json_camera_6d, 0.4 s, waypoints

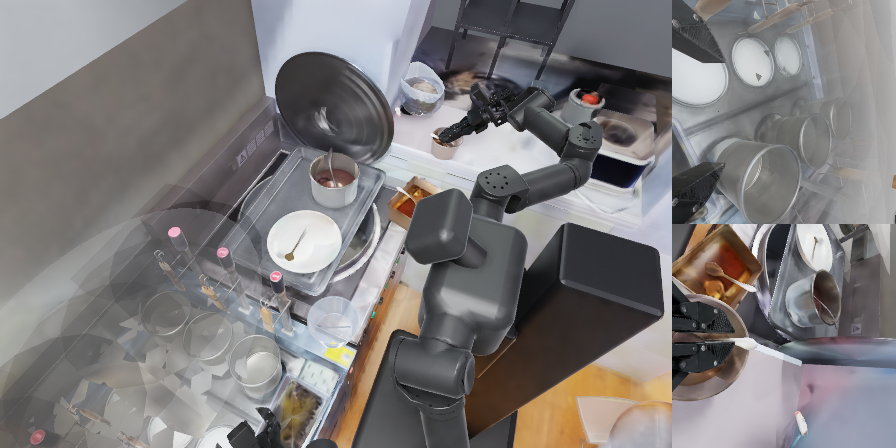R 392 -319 1436, -77 36 53, 10 -75 65, 11. L -242 489 955, -56 -11 82, 73 -54 42, 108. Camera 1187, 0 -61 -80
{"right": {"position": [0.392, -0.319, 1.436], "rotation": [-0.633, -0.551, -0.544, 0.099, -0.754, 0.649], "gripper": 0.011}, "left": {"position": [-0.242, 0.489, 0.955], "rotation": [-0.399, -0.834, -0.382, 0.729, -0.541, 0.420], "gripper": 0.108}}

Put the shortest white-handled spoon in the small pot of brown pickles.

{"right": {"position": [0.390, -0.319, 1.439], "rotation": [-0.624, -0.549, -0.556, 0.097, -0.761, 0.642], "gripper": 0.024}, "left": {"position": [-0.242, 0.489, 0.955], "rotation": [-0.399, -0.834, -0.382, 0.729, -0.541, 0.420], "gripper": 0.108}}
